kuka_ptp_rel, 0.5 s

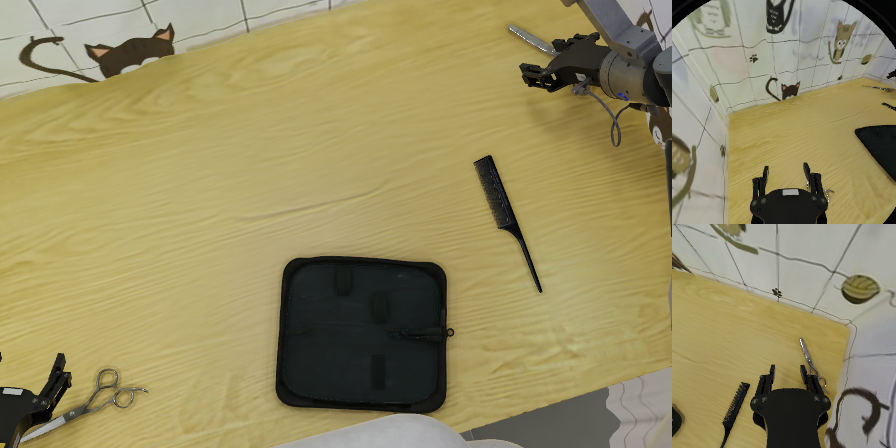R joints 9 36 13 -95 -15 60 61, 497 -385 115, 57 19 -80, 34 -94 2, 46. L joints 51 17 -34 -130 -15 24 -39, 306 318 120, 79 -29 -54, -36 -93 -3, 66. Camera 110 9 1078, 26 -8 -96, -29 -96 0

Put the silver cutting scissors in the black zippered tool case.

R: PTP_REL {A1 17.89, A2 6.78, A3 -18.87, A4 23.00, A5 -0.55, A6 -3.82, A7 4.44}
R: GRIP(46.1)
L: PTP_REL {A1 4.01, A2 7.79, A3 -0.56, A4 -1.63, A5 3.51, A6 7.07, A7 -3.53}
L: GRIP(66.0)
